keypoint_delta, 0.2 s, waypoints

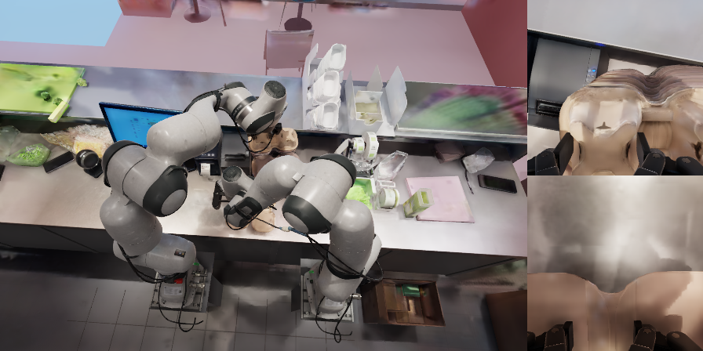R -97 1205 463, 0 100 0, 7 0 100, 53. L 7 956 696, -11 97 20, 99 8 15, 66. Camera 1250, 1 88 47, 100 -2 0

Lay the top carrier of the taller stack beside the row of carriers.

R499501500500500506499500497 L502501499504500500495499499
